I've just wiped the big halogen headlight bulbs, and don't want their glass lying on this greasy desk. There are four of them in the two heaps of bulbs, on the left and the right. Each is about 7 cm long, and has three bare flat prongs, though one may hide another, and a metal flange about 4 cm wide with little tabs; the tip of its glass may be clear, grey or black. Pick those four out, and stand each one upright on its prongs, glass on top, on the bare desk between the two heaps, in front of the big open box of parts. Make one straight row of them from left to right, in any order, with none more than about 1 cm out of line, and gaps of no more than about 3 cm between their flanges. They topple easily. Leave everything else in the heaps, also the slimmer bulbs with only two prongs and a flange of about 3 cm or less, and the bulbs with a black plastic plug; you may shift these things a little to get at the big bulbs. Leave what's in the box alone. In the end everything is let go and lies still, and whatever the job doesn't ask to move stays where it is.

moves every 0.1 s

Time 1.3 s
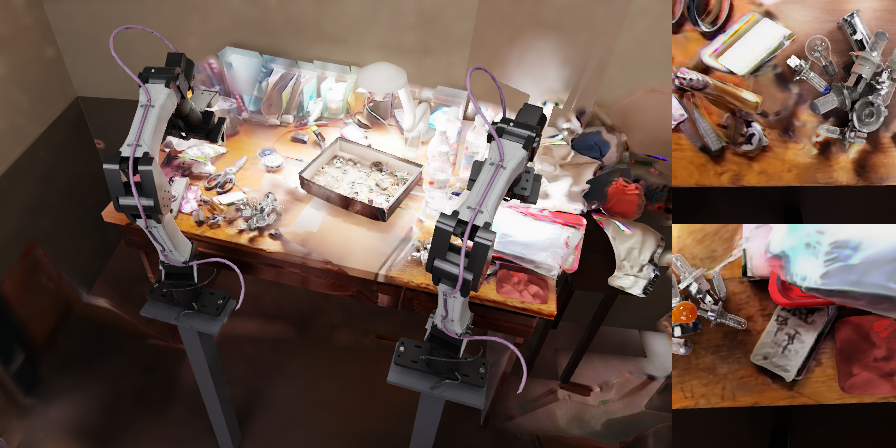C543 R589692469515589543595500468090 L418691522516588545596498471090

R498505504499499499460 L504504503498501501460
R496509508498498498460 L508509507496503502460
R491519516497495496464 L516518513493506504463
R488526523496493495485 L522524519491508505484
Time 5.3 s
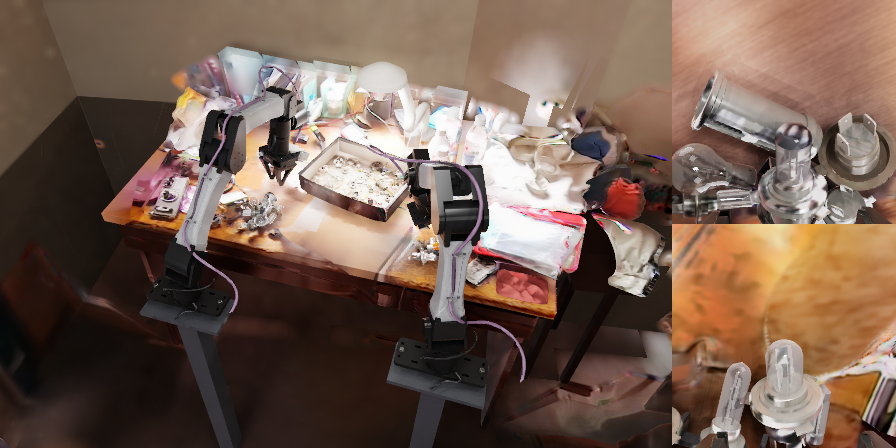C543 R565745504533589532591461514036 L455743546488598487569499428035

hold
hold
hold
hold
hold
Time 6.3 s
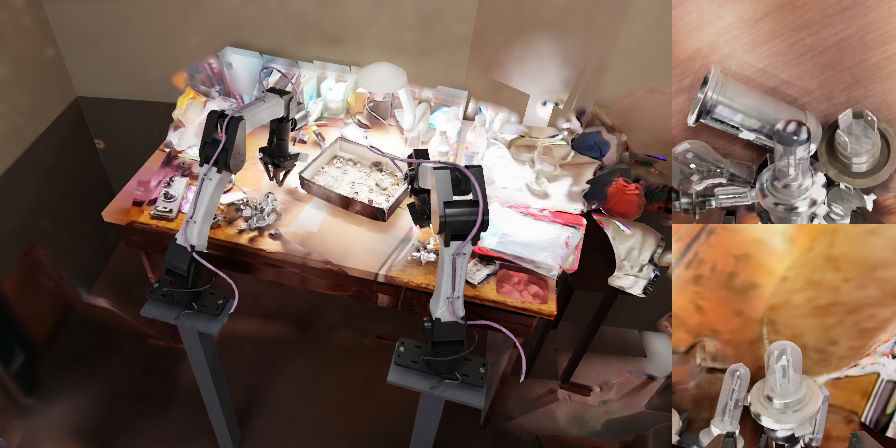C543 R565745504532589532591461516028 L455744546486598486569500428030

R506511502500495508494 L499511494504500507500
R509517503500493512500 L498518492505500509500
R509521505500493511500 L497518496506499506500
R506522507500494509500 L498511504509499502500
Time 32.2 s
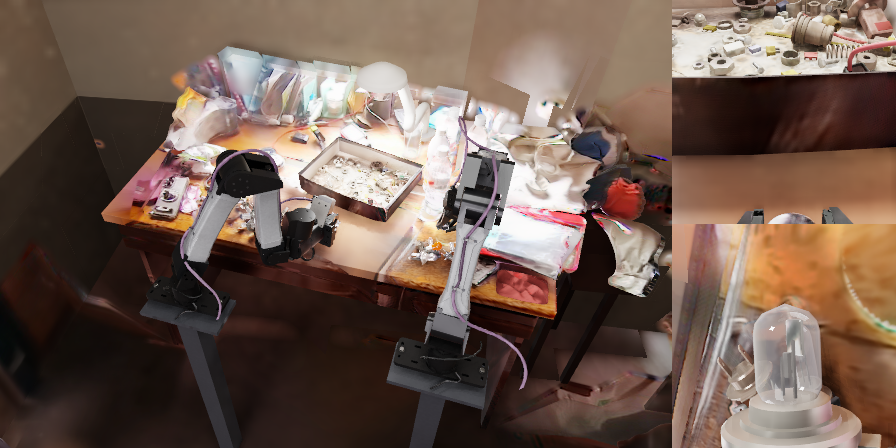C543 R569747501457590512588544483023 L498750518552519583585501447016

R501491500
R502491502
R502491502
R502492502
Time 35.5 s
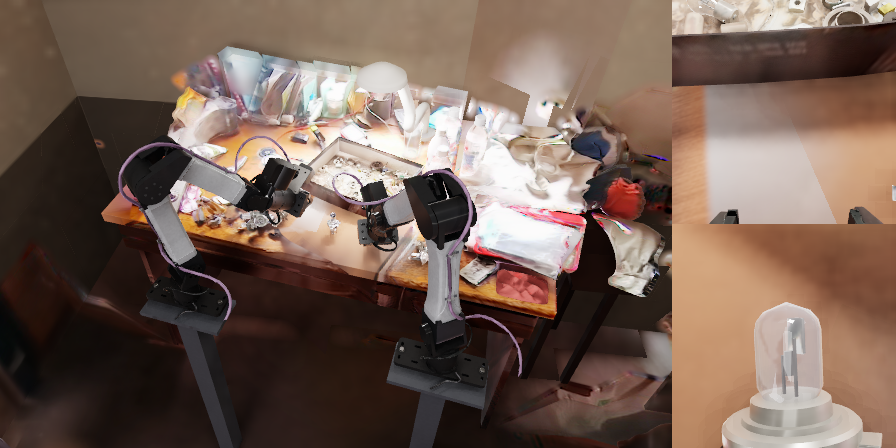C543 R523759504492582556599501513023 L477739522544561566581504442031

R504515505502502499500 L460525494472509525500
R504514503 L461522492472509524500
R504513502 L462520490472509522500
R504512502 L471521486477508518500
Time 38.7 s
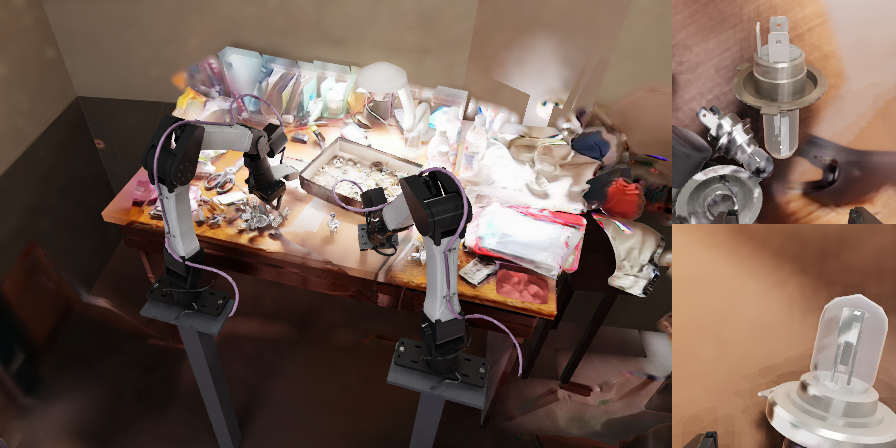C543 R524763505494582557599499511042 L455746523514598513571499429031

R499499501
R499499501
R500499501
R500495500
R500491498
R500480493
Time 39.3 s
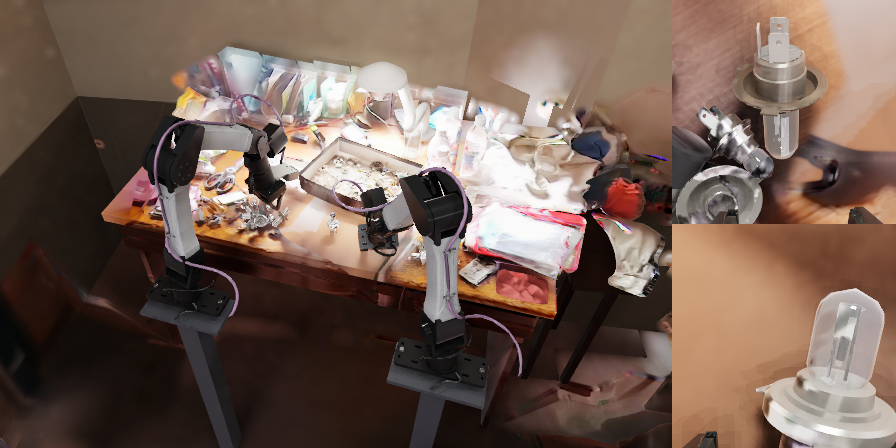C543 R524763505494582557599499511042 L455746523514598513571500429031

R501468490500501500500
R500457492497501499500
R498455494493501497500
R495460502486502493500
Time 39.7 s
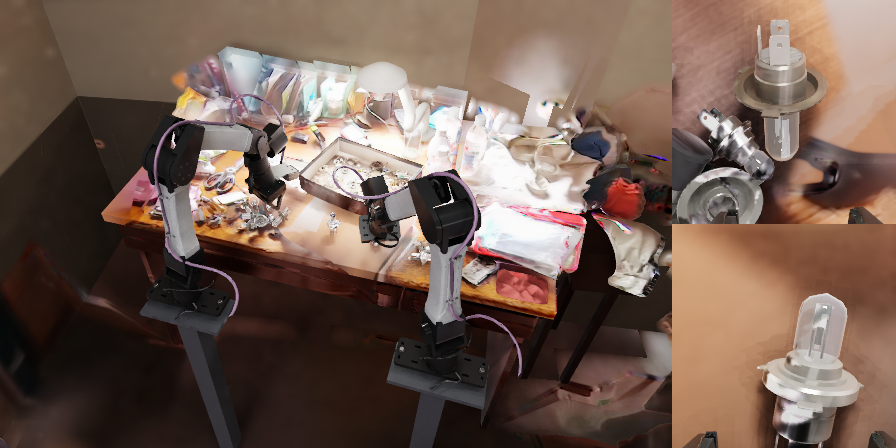C543 R525753503496584554600499510042 L455746523514598514571500429031

R494465505481502491500
R495476505477502489500
R498492499473502488500
R502503489475502488500
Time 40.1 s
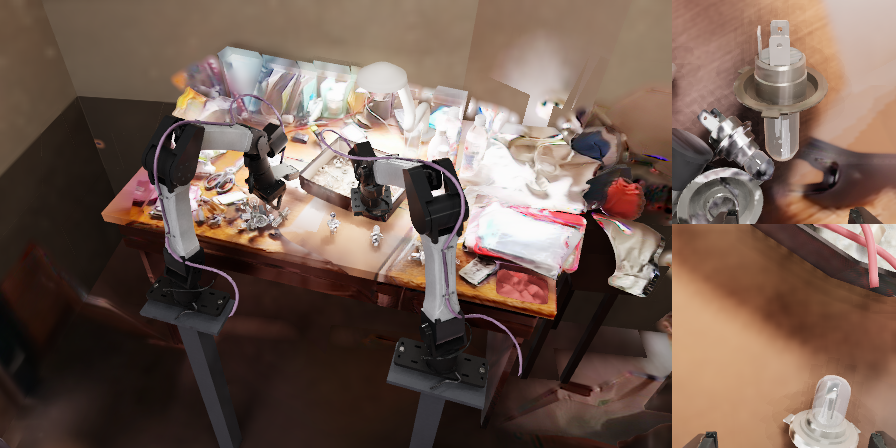C543 R521743512503591540600494508042 L455746523514598514571500429031

R502504487477501489500
R502501488480501490500
R500497494484501492500
R500496495486501493500
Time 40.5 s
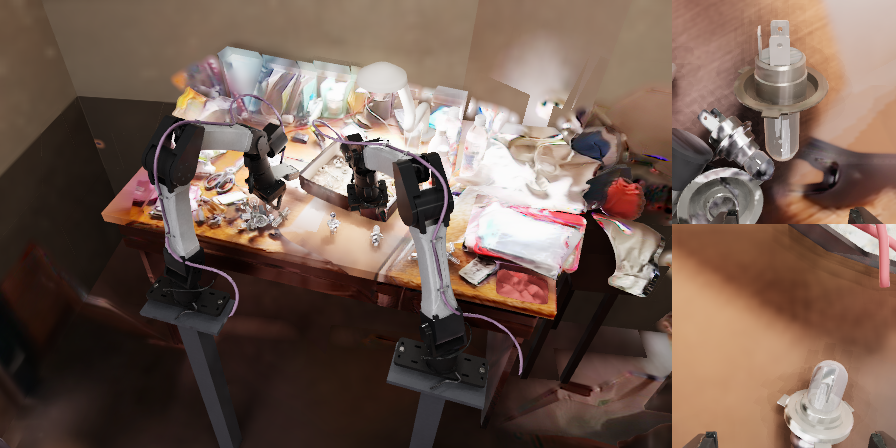C543 R521744513510596524599488507042 L455746523514598514571500429031

R500497493484501492500
R500498495483501492500
R500499494484501492500
R502500489485500492500
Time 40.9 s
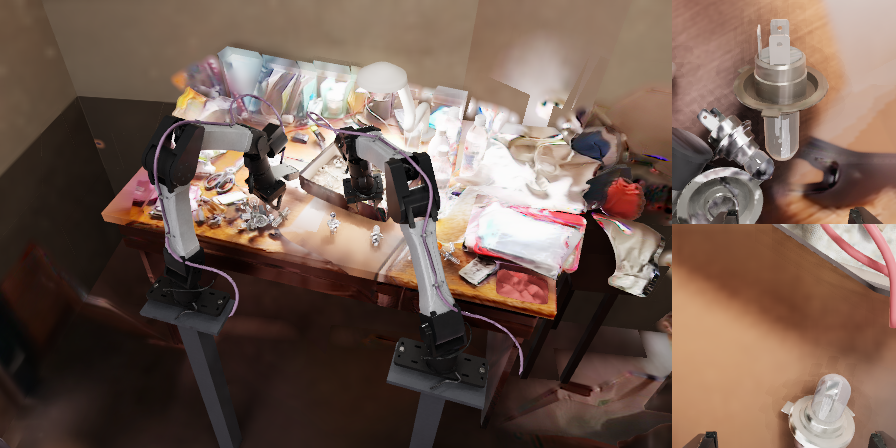C543 R519743516515598514598484507042 L455746523514598514571500429031

R504499485486500492500
R504498486489499494500
R503497487492499496500
R502498487494499497500
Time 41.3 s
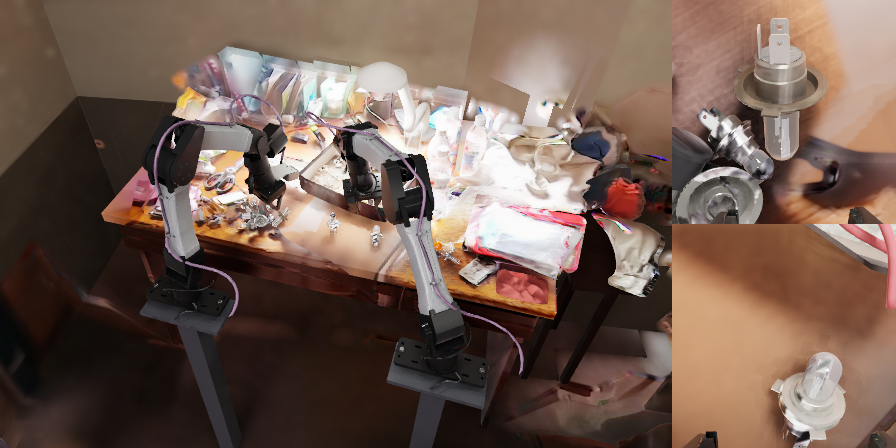C543 R520744515518598506598481508042 L455746523514598514571500429031

R501497491496499497500
R500497493498499498500
R499498495
R499500497
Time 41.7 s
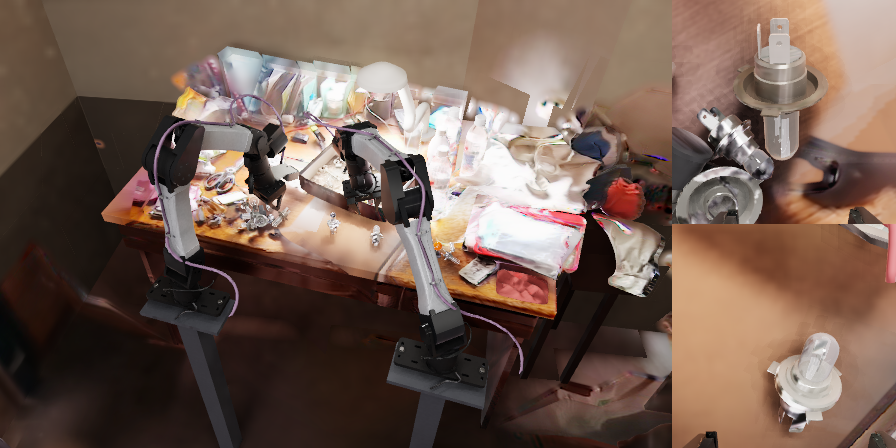C543 R520743513520598504598480509042 L455746523514598514571500429031

R500500498
hold
hold
hold
R502501500501502501494 L504501504
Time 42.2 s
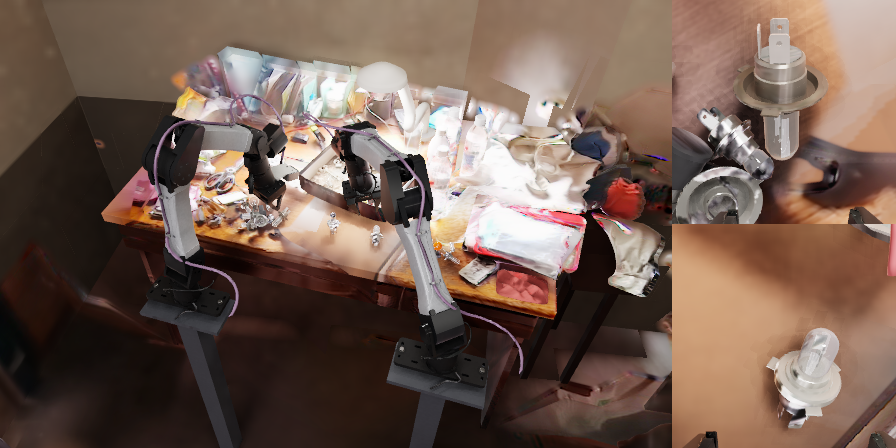C543 R520743513521598503597479509041 L455746523514598513571500429031

R503503500502503502494 L507503509
R506506499506507504495 L514511518501500499500
R509505501510510506500 L521514526
R510499504515512509500 L523518528504499497500
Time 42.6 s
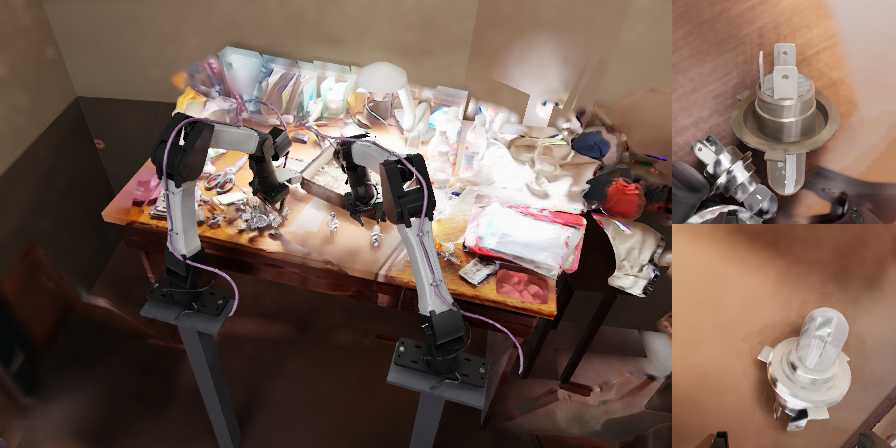C543 R522750508522598500597478505036 L457752526512599511571499429031

R508492512520513511500 L523520526504499497500
R505490516519512511500 L519519520504500497500
R502490517516510510500 L516517517504500497500
R497493517513506509500 L512514513504499498500
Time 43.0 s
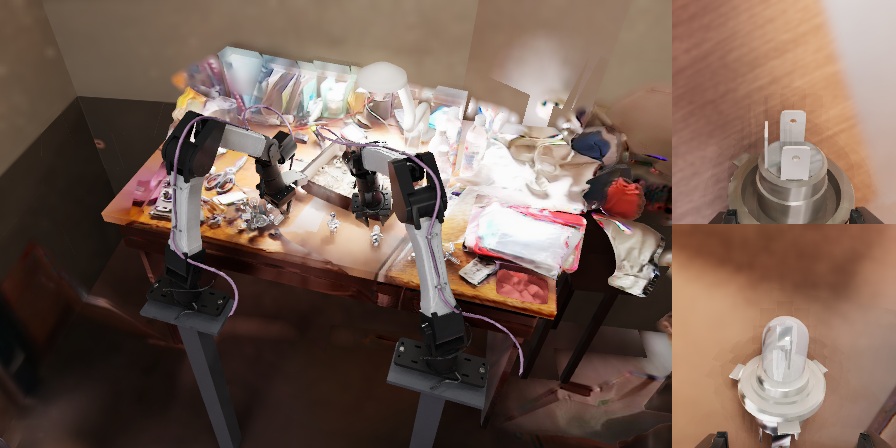C543 R526750508518598509598482494036 L460757531515598513571498430032

R497496513509504507500 L508516509
R498501513507502506500 L505516504
R500505513506502506500 L503516501
R501511512505502505500 L502516498
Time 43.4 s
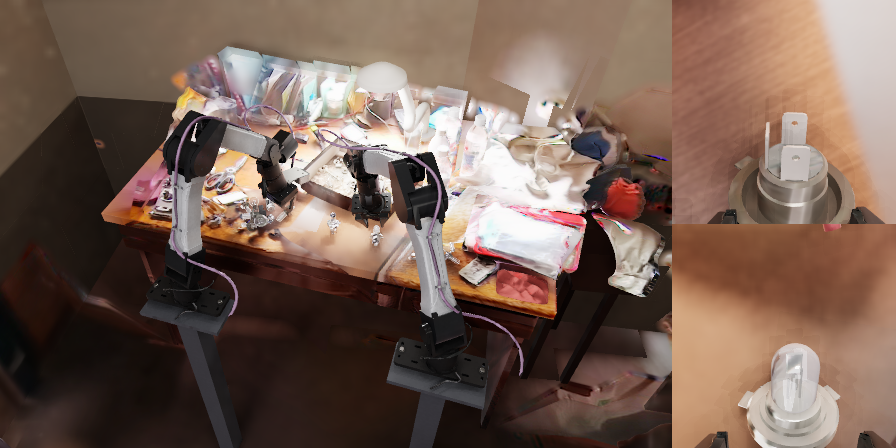C543 R525753510516598512598485491036 L462757534518597517571499430032

R502513510504501504500 L501516497498500502500
R500513510503501504500 L500516496498500503500
R500511509503500504500 L500516496497500503500
R501512508502500503500 L499516495497500503500
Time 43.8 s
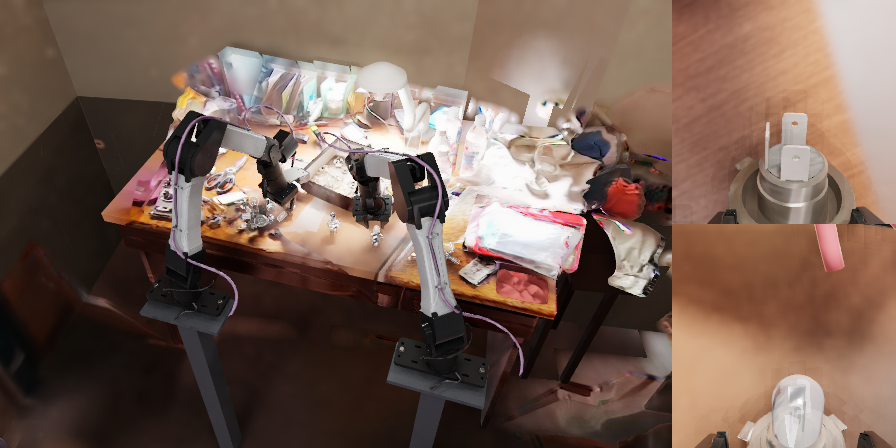C543 R526756511515598515599486490036 L463757534518597517571499430032

R501513506501500503500 L500516495497500503500
R501514506 L500515495497500503500
R501514505 L500515495497500503500
R502514505 L499515494497500503500
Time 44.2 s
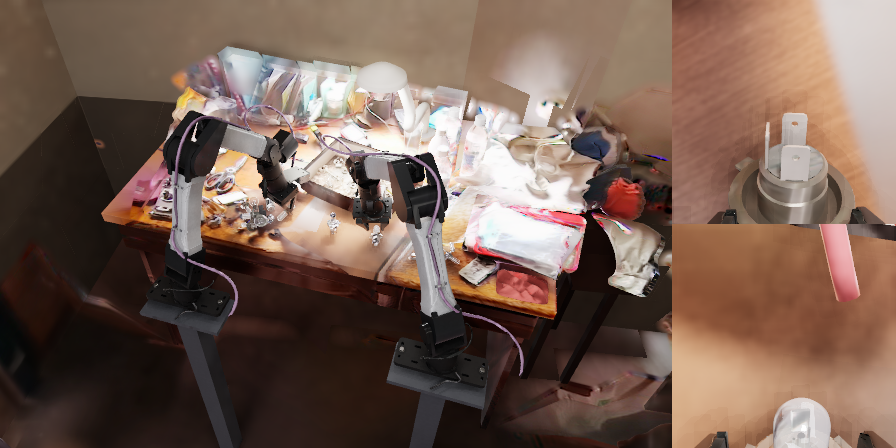C543 R526758512515598515599487489036 L463757534518597518572499430032

R502513505 L499515494497500503500
R501510505 L499516494497500503500
R501508504 L499515494497500503500
R500506503 L499516494497500503500
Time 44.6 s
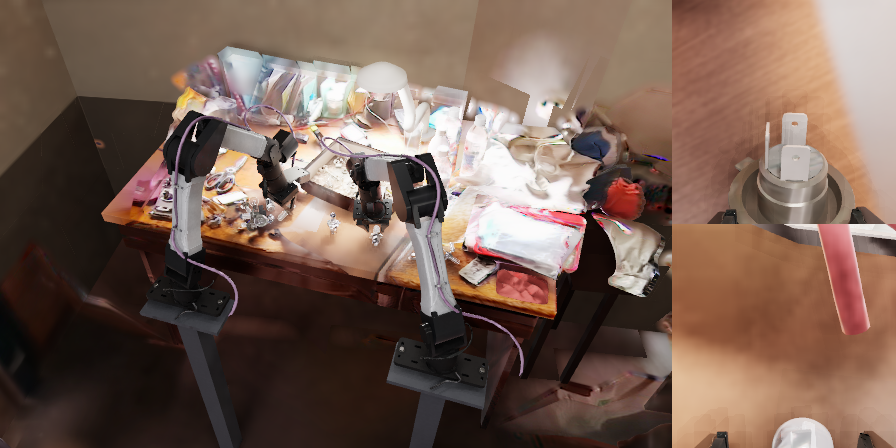C543 R526760512515598515599487489036 L463757534518597518572499430032

R501505502 L499515494496500503500
R501506502 L499515493496500503500
R501505502 L499515493496500503500
R500504502 L499515493496500503500
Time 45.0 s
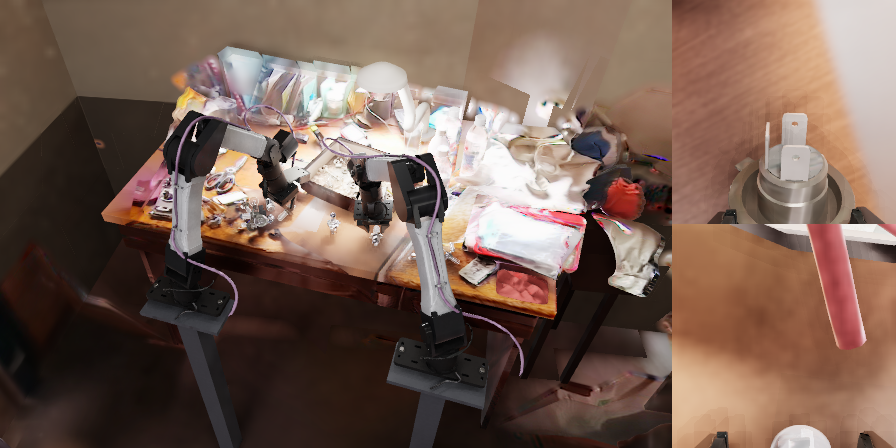C543 R526761512514598515599488489036 L463757535518597518572499430032

R500503502 L499515493496500503500
R499502501 L499515493496500503500
L499515494496500503500
L498515494496500503500
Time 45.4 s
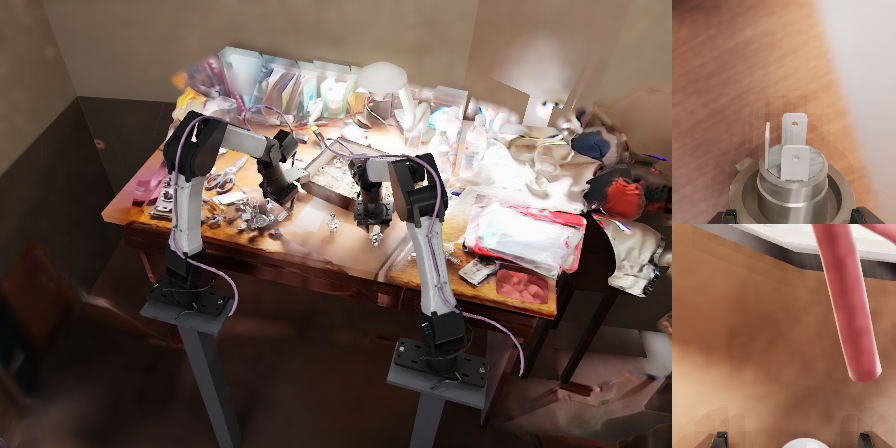C543 R526761513512598516599489490036 L463757535518597518572499430032

L498515494496500503500
L498515494496500503500
R500500500500500500494 L499505496497500503500
R500500500500500500494 L499495499497500504500
R500500500500500500488 L499487499496501504500
R500499500500500500488 L499479498497502503500
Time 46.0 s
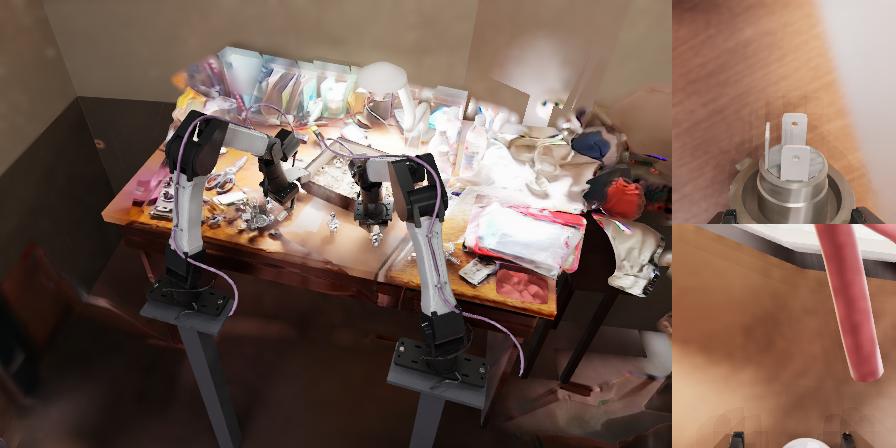C543 R526761513512598516599489490024 L463757535516597515572499430032

R500497500500500500488 L501470499498503503500
R500495500500500500489 L503465502499504502500
R500494500500500500491 L504468504500504501500
R500488500500500500491 L503475502500503501500
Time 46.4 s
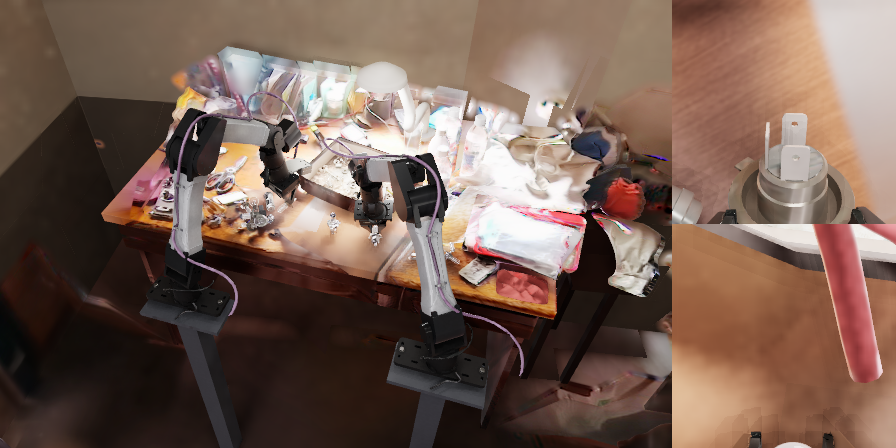C543 R526761513512598515599489490017 L463751536515598514570499429032

R500484501501500500494 L501482498499503501500
R500480501501500500504 L502484499
R499477503 L503484501
R499476504 L504485502
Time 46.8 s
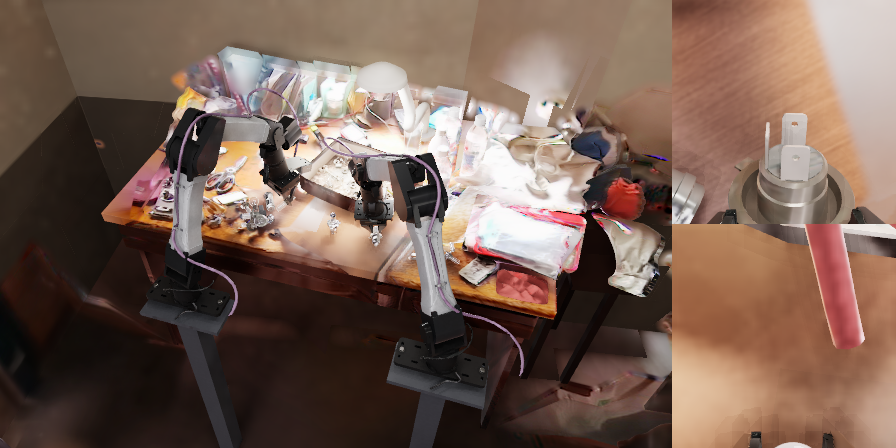C543 R526760512513598514599488490017 L463749535514598512570499428032

R499475505 L504487502
R499475504 L504488502
R499473504503500501500 L504488502
R499473504503500501500 L504489502
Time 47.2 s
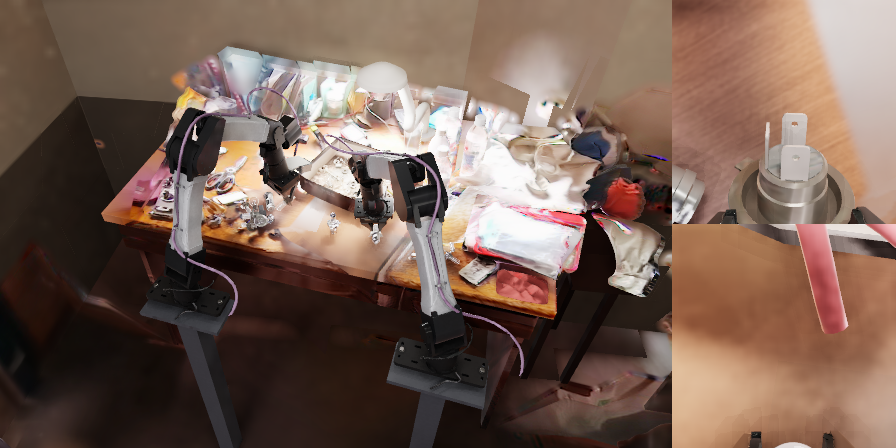C543 R526759512513598513599488490017 L463748535513598511570499428032

R499475504504500501500 L504489503
R499476504504500501500 L504490502
R499478504504500501500 L503493501
R499478505504500501500 L501496499
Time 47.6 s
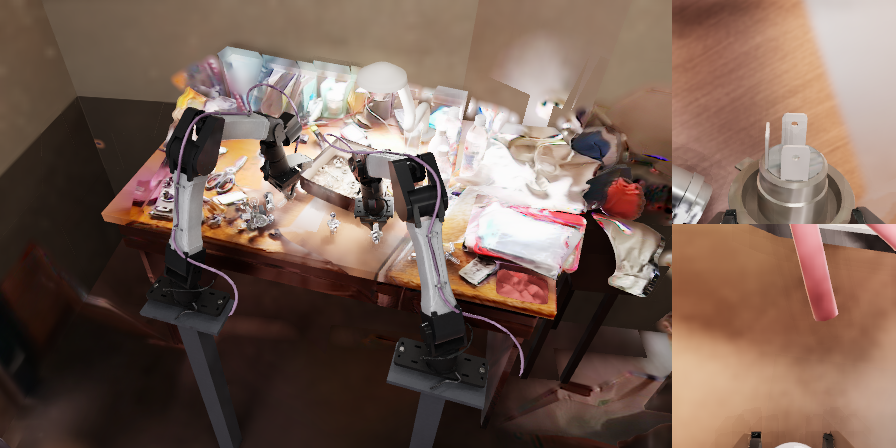C543 R527758512513598512599488490017 L463746536514598512569499428032

R498478506505500501500 L501497499
R498477506505500501500 L501497500
R498479505505500501500 L502497500
R499484504504500501500 L501497501
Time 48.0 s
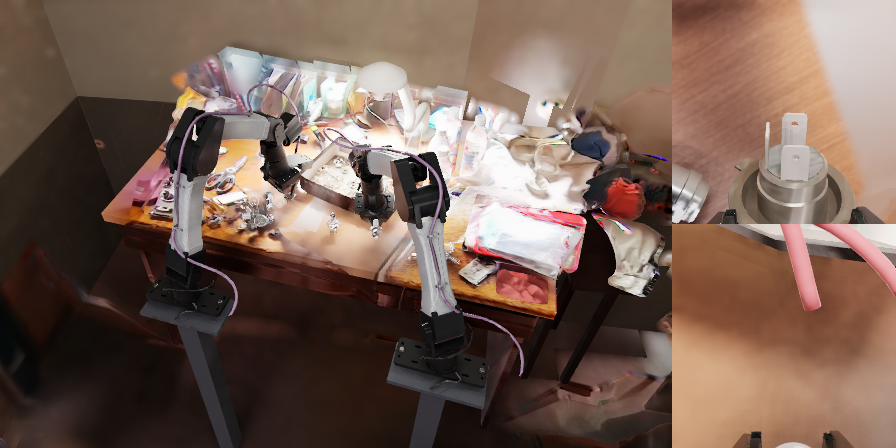C543 R526754513512598515599489490017 L464746536514598512569499427032

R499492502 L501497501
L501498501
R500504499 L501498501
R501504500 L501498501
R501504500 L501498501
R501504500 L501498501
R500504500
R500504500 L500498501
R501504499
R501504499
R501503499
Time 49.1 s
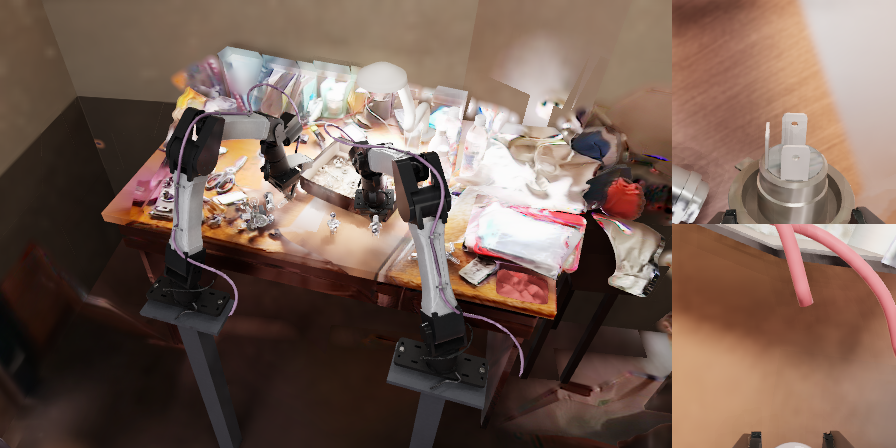C543 R526752513512598517599490489017 L464746536514598512569499427032

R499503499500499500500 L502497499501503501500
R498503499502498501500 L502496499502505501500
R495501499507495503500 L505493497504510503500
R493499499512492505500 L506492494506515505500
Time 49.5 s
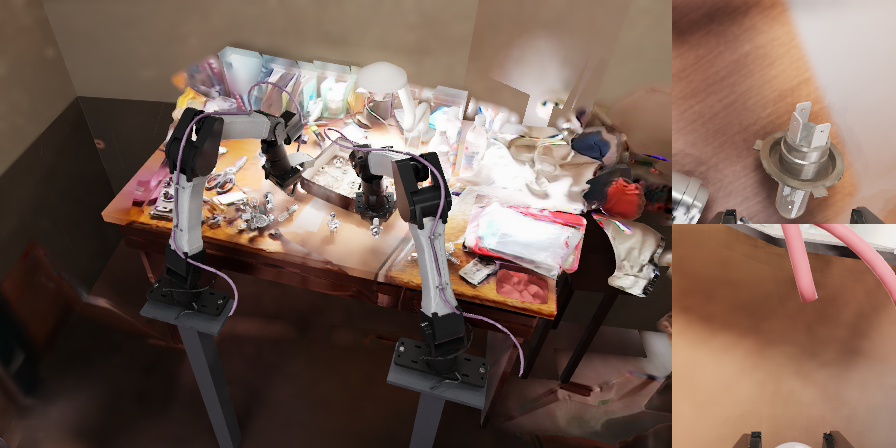C543 R527755512512598517599490491017 L465744535515598514565501424032

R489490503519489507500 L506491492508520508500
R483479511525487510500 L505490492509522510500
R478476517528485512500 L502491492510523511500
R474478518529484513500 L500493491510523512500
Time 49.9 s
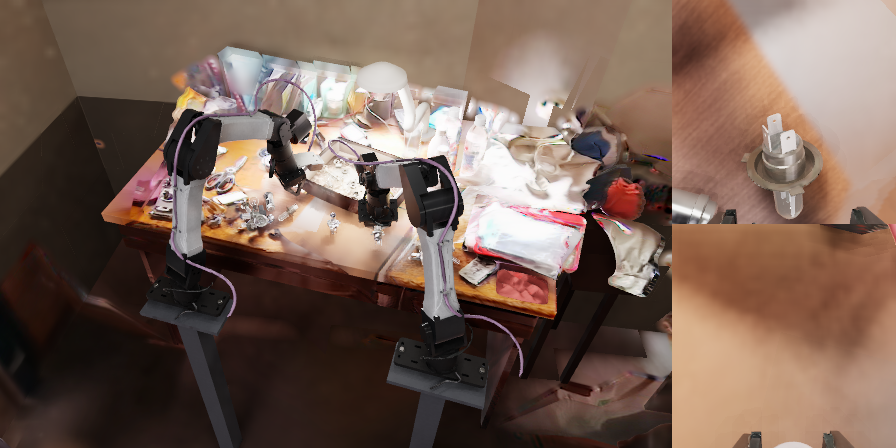C543 R527754509506595531600494498017 L469740533514597519549510413032

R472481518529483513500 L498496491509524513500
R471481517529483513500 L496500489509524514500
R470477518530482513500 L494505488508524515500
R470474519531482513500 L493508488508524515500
